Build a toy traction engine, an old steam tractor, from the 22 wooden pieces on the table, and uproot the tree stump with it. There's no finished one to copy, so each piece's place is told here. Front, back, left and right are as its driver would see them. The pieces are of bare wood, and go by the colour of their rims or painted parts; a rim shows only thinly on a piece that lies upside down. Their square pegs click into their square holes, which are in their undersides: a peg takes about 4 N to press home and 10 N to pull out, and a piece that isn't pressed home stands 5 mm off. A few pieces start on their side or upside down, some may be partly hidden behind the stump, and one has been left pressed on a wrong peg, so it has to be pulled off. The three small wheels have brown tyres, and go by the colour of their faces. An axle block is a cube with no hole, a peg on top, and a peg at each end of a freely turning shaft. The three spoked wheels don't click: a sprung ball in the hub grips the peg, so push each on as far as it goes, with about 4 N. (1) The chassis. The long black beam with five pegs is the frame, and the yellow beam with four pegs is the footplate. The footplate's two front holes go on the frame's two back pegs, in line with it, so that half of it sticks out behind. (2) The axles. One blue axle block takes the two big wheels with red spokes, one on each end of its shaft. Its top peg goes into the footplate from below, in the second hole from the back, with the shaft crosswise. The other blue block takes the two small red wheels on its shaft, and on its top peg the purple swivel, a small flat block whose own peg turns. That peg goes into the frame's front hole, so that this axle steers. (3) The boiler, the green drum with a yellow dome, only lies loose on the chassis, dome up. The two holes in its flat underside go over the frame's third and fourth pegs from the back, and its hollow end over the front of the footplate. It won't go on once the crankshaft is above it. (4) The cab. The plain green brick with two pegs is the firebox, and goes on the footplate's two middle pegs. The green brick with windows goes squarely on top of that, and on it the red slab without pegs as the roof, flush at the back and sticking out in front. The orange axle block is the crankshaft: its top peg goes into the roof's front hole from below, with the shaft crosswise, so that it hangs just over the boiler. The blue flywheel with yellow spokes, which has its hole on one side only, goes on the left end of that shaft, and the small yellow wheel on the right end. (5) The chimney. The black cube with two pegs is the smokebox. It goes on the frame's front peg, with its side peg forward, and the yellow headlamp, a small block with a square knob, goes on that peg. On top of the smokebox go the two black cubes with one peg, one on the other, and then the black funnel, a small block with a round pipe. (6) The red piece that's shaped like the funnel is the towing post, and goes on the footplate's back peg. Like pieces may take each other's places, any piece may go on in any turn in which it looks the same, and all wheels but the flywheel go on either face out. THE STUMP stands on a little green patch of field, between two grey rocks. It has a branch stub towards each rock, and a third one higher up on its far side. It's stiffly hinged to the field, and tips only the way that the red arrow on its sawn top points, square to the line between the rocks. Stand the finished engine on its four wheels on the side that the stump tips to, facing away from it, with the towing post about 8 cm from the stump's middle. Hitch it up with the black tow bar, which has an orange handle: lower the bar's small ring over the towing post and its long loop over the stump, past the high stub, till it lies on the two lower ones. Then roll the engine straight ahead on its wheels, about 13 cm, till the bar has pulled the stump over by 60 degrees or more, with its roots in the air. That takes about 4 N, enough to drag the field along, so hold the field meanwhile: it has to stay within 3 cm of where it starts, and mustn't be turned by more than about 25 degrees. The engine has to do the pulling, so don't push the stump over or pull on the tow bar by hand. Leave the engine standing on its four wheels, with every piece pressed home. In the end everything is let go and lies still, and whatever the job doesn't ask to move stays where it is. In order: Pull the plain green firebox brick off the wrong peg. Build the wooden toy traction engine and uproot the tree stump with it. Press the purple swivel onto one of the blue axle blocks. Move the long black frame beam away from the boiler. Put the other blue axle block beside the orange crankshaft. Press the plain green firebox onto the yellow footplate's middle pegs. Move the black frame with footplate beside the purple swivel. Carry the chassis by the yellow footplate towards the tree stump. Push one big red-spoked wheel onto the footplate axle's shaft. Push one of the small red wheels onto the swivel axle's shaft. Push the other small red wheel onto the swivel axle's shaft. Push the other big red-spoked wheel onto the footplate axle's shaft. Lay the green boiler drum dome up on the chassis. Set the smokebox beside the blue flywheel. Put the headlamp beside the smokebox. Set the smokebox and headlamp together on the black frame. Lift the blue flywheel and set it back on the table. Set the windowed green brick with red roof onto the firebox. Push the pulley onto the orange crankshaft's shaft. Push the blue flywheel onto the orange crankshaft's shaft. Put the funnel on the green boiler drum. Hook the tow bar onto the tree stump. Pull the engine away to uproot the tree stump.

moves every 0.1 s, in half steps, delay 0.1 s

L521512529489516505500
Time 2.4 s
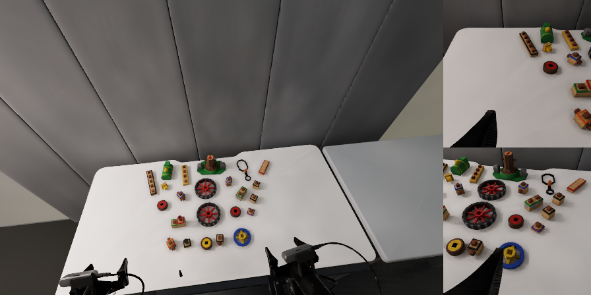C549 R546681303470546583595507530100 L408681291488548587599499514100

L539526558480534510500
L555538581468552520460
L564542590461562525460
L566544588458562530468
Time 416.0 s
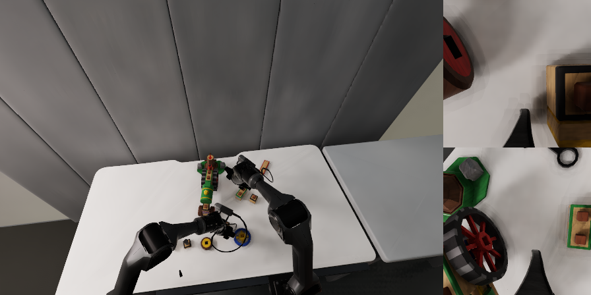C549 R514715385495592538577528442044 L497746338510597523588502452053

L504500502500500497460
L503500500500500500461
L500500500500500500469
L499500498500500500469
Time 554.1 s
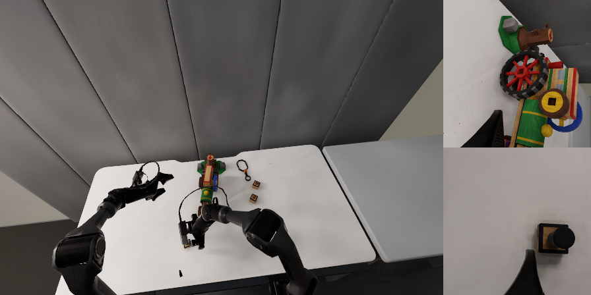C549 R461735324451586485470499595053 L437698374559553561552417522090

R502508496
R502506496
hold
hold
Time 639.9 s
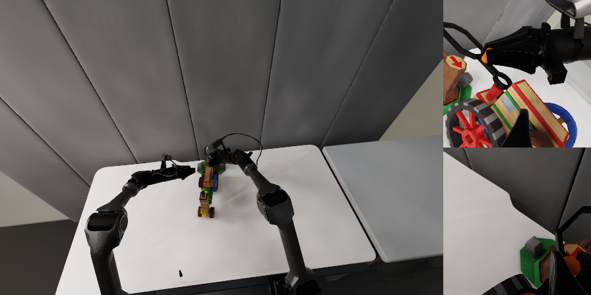C549 R480707417436556553568508573014 L464693388587526542549440437055

R498506497
R497504500
hold
hold
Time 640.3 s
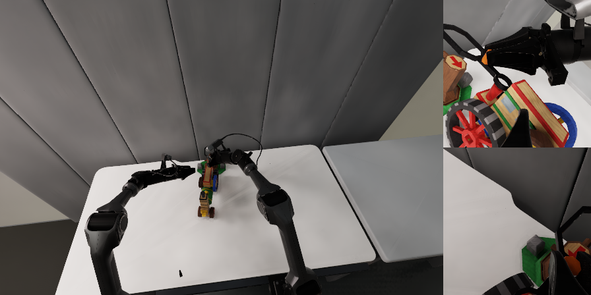C549 R480707417436556552567509574014 L464693388587526542549440437055

hold
hold
hold
hold
hold
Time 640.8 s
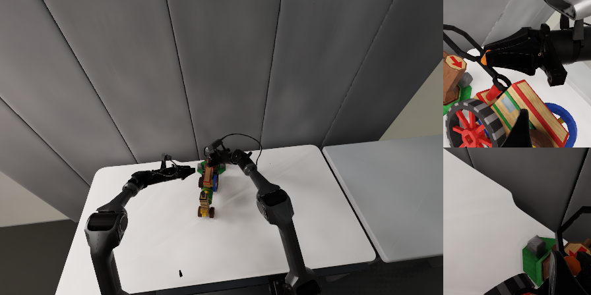C549 R480707417435556552567509574014 L464693388587526542549440437055

hold
R504502502
R505504504501502502490
R505510504
R505516504
R505522504497502500490
R507526503494502499490
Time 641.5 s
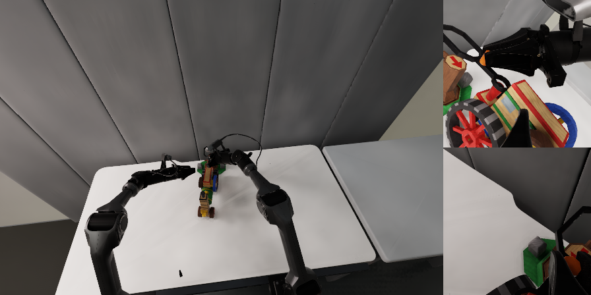C549 R479708417435555552567509574014 L464693388587526542549440437055

R507520503
R506516501
R504516499
R504516499
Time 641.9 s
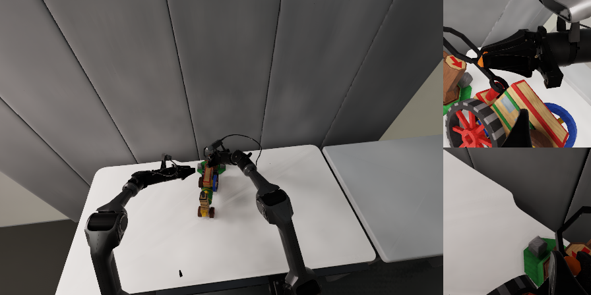C549 R479709417435555552567510574014 L464693388587526542549440437055

R504516499
R506516498
R504516499
R504514499
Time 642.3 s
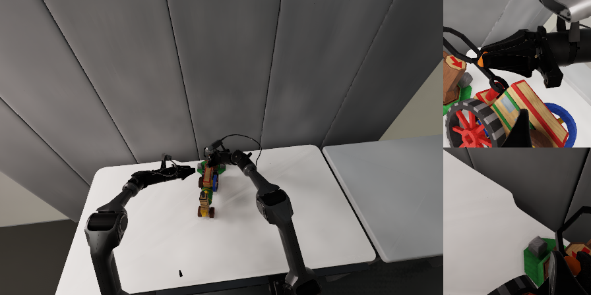C549 R479709417435555552567510574014 L464693388587526542549440437055

R504514499
R504512499
R504512499
R503512498
R503510498
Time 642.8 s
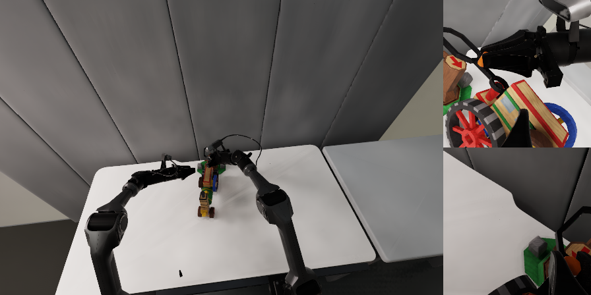C549 R479709417435555552567511573014 L464693388587526542549440437055

R502510499
R502510499
R502510499
R502508499
R502508499
R502508499
R502508499
R502506499
R502506499
R502506499
R502506499
R502506499
R502506499
R502504499
R502504499
R502504499
R502504499
R502504499
R500504500
hold
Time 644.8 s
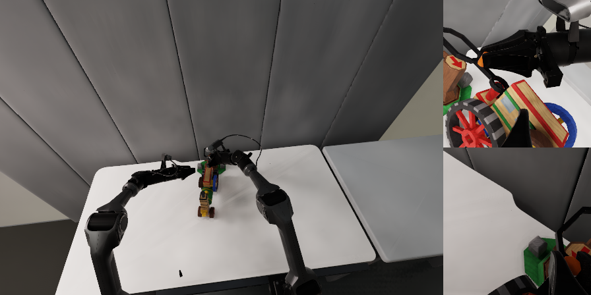C549 R479709417435555552567511573014 L464693388587526542549440437055

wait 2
R503496500
R505490504
R505490504
R503492505
R503494505
R503496508
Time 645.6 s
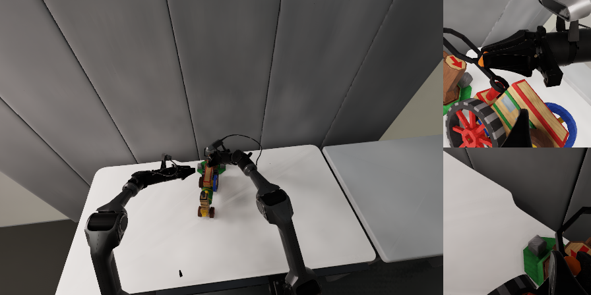C549 R480709417435556552568511573014 L464693388587526542549440437055

R502500506
R501504504
R502504503
R502502503
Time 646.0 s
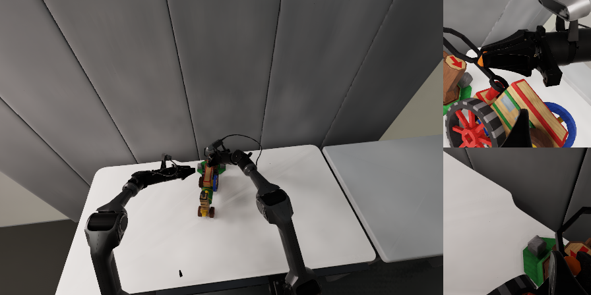C549 R480709418435556552568511573014 L464693388587526542549440437055

R502504503
R501504502
R502504503
R502504503
R501502502
R501502502
R502504503
R502504503
R501502502
R501502502
R502502503
R503494505
R505486507
R505486507
R505486507
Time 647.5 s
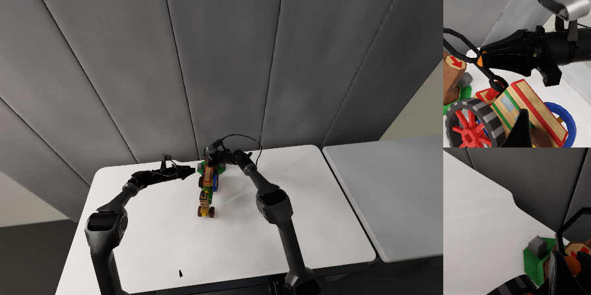C549 R480709418435556551567511573014 L464693388587526542549440437055

R505486507
R497472507
R491442511509502506490
R490440510509502506490
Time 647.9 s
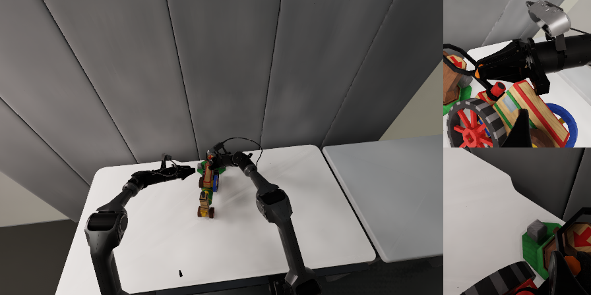C549 R482716417436560548567513573014 L464693388587526542549440437055

R490444510509502506490
R491448509507502507490
R492452506507502507490
R493460505505502507490
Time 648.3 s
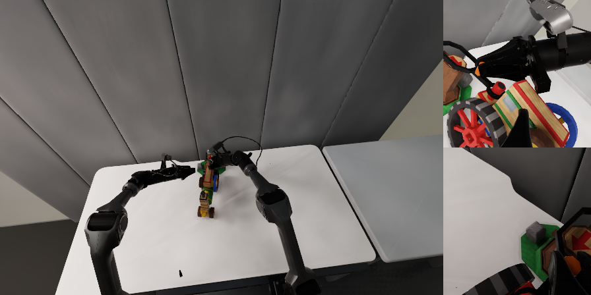C549 R481714417436560548567511574014 L464693388587526542549440437055

R493468505503502505490
R495480503
R498490501
hold
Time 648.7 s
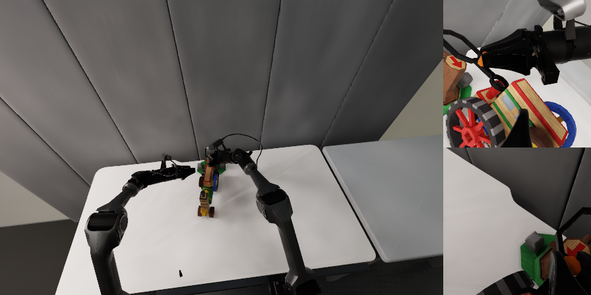C549 R481709418436558550567511573014 L464693388587526542549440437055

R499504498
R499504498
R499504498
R500506500
R500504500
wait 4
R502506499
R502508499
R502510499
R502512499
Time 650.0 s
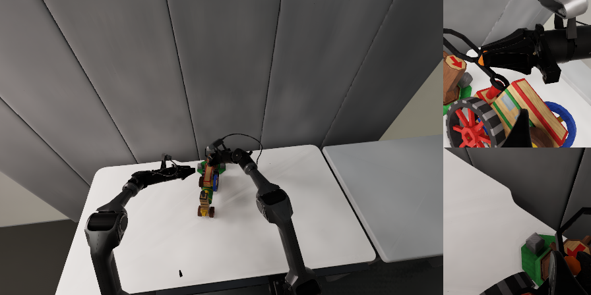C549 R481709418435557550567512573014 L464693388587526542549440437055

R502516499
R500518500
R500516500
R502514499
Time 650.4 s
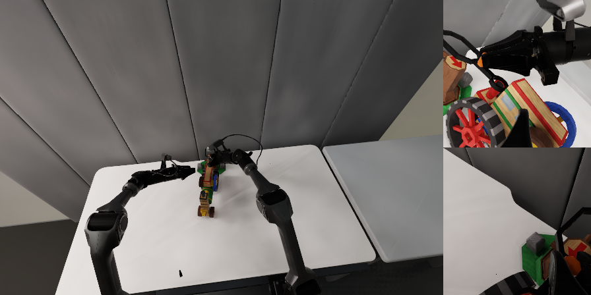C549 R481710418435557550567512573014 L464693388587526542549440437055

R503514500
R502514499
R502512499
R502512499
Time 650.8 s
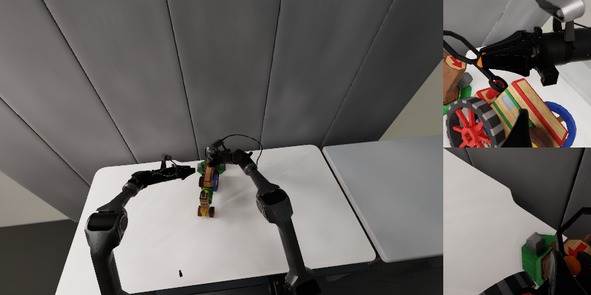C549 R481710418435557551567512573014 L464693388587526542549440437055

R502510499
R500508500
R500506500
R500506500
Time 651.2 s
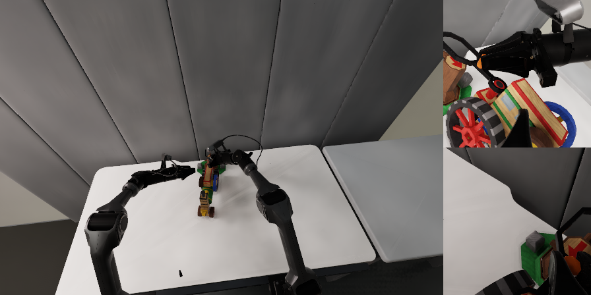C549 R481711418435557551567511573014 L464693388587526542549440437055

hold
hold
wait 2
R500506500494498502490
R500510500487496502490
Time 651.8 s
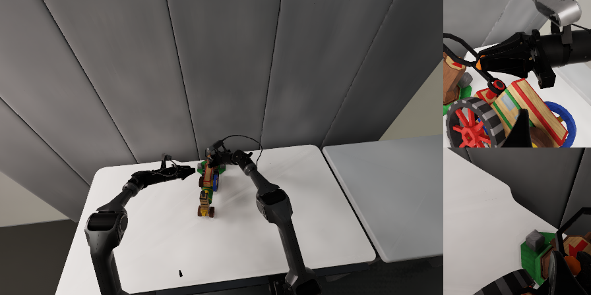C549 R481712418436558550567511573014 L464693388587526542549440437055

R499512498482494503490
R503512498480496502490
R504512499480498502490
R506512501481498504490
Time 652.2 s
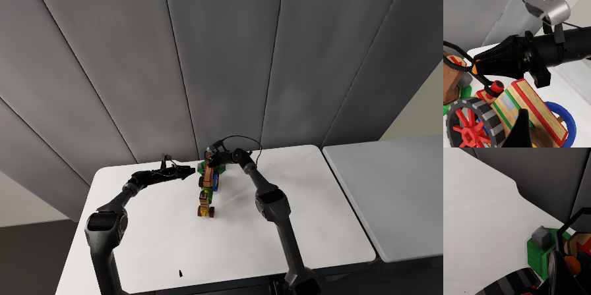C549 R480714418433560544565518574014 L464693388587526542549440437055

R507512500481500504490
R507512500481500501490
R506506498487502499490
R508500497492500499490
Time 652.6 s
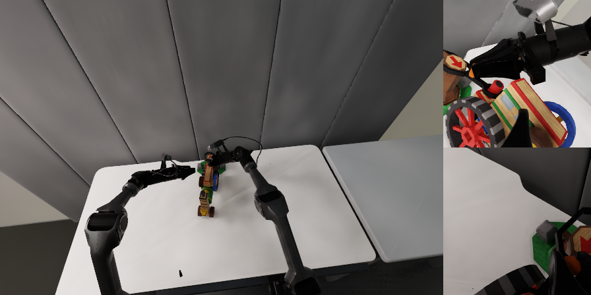C549 R480717418432563538565527571014 L464693388587526542549440437055

R506498498
R506496498
R506496498
R507496500
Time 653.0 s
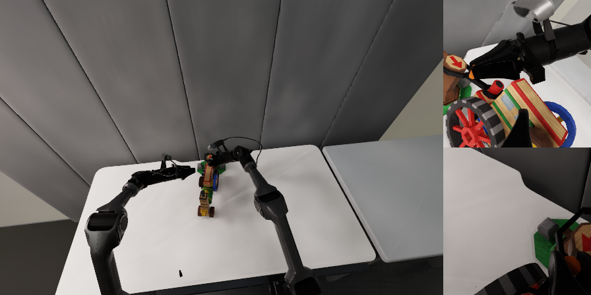C549 R480717418432563536564529571014 L464693388587526542549440437055

R506496501
R504496502
hold
hold
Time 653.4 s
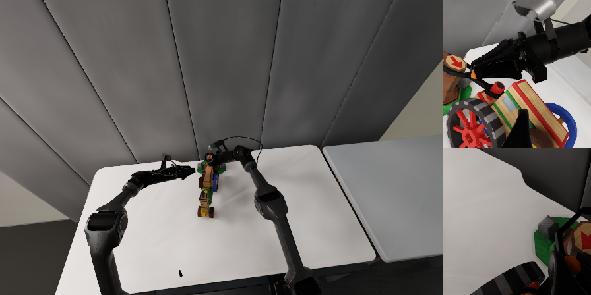C549 R480717418432564536564529571014 L464693388587526542549440437055

hold
R501500502501502502514
R501500502501502502509
R501500502500502500506
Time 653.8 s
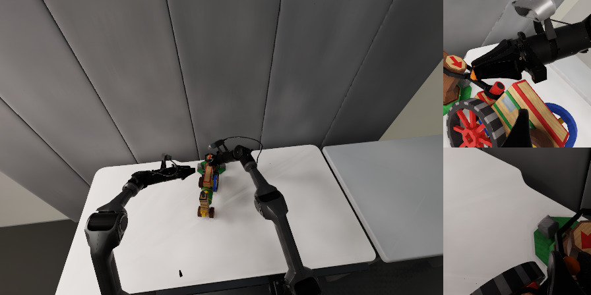C549 R481717418432564536565529571019 L464693388587526542549440437055

R498494501
R496492498
R496494498
R497494500
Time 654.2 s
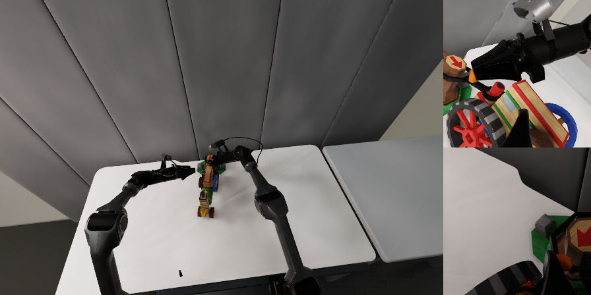C549 R481717418433564536565529570022 L464693388587526542549440437055

R497496500
R496496498
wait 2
R511490495 L512504503495496511500
R520482490 L525510507491490521500
R530462484503498500500 L530512511487484534500
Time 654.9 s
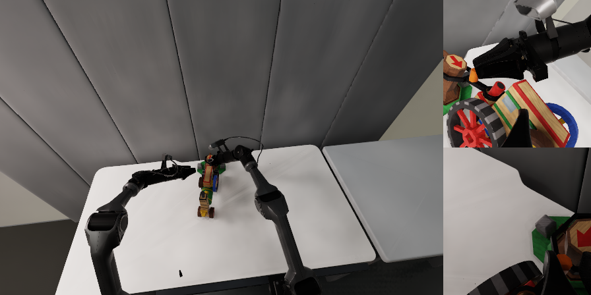C549 R482716418433564536565529570022 L465693389586529542550440438055

R541448485507498503500 L529506509486480542500
R562458505527494503500 L520498510490478541500
R580474526545492505500 L513496511493476539500
R587530539551492503522 L505498511496476535500
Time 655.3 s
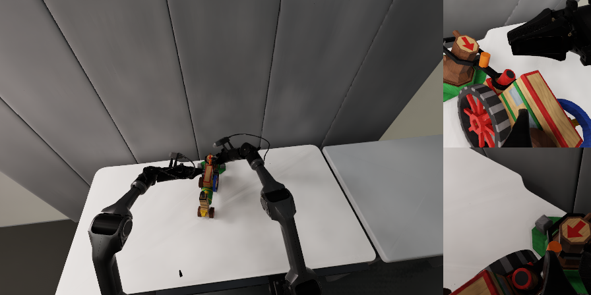C549 R488708416430560538562525574022 L471696389574549545567447448055

R583578541549494500522 L504496512499476533500
R566620534538496498512 L503492510501478529500
R550646526528496495500 L502488513504480527500
R533642516517498496500 L502488513505482524500
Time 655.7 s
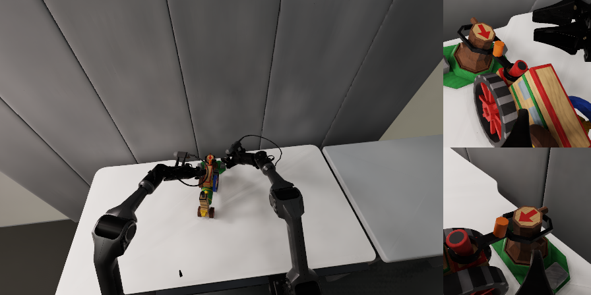C549 R500717422428547551560505580044 L474699389559564549580458457055

R520626508507498495500 L502488513505482521500
R510580500 L504490512503482522500
R506542498 L504490512503484522500
R504518499 L505494511503484522500
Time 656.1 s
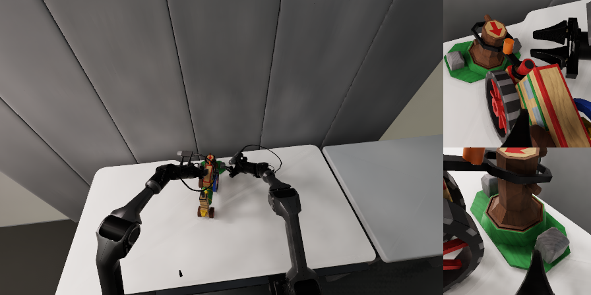C549 R504734423429546552559500581044 L475698390546571553588469464055

R504512499 L506502508500484524500
R504512499 L507506507499482526500
R504512499 L507508507500480527500
R503512498 L512508506502476530500
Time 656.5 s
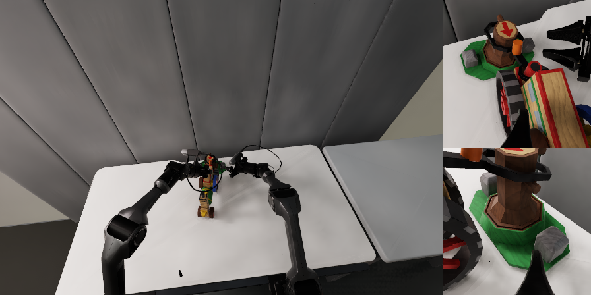C549 R504735423429546553559499581044 L477699391532577555594481473055

R502508499 L515508507504474534500
L516506508505476528500
L516506508506480523500
L506502508505488514500
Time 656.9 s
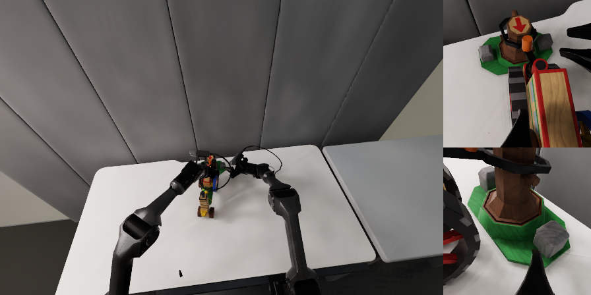C549 R504736423429546553559500580044 L481701391512580558599497485055

L500498507505494507500
L497494507
L497492507
L497492507
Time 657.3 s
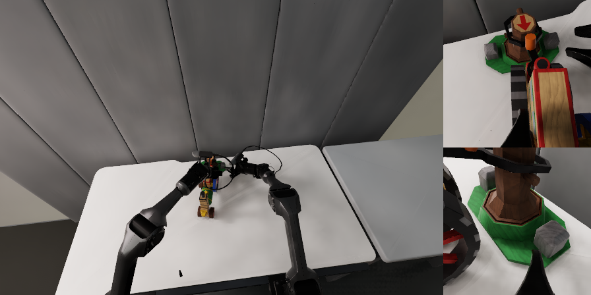C549 R504736423429547553559500580044 L482702391506581559599501488055

L497492507
L499494506
L501494504
L502494503
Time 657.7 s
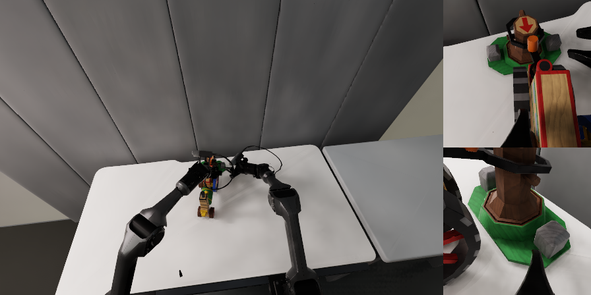C549 R504736423429546553559500581044 L481701392505580560599502489055

L502496503
hold
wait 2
R483508507 L500514514
R467516516 L500528527
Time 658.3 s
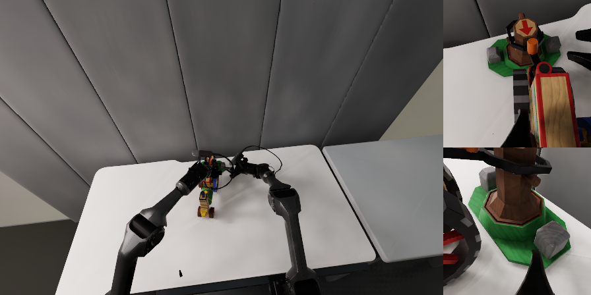C549 R504736424429546553559500581044 L481701392506579560599502489055

R456524524 L500542534
R448530527 L498552538
R455528523 L498546531
R467524519 L499536526
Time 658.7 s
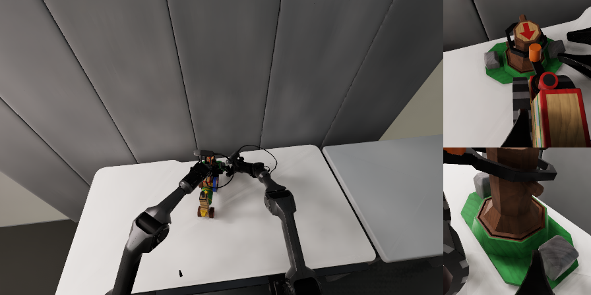C549 R498739428428545552559500581044 L482707397505579561599502489055

R482514513 L498520514
R493508507 L497508507
R499504506 L497502502
R501504504
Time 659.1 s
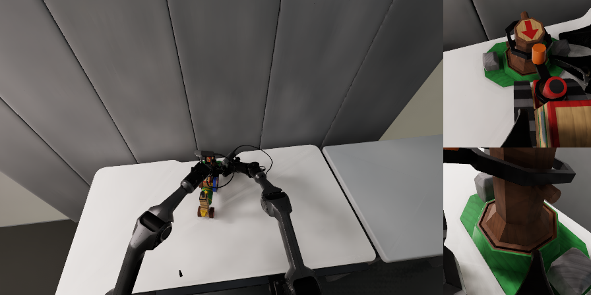C549 R494741429427546551558501581044 L482710400505579561599502489055

R500504503
R500504503 L498504501
R500502503500500497460 L498504501500500500460
R501502502502500499460 L498502501502500499460
